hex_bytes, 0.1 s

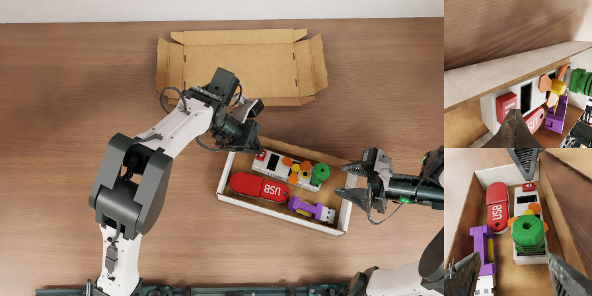R 258 777 215, -84 47 28, 39 16 91, 58. L 77 825 307, 67 72 -18, 67 -69 -28, 0. Camera 886, -1 94 35, 100 1 0

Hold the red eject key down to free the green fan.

7FA7F980580E800817616800800800800800800FE7
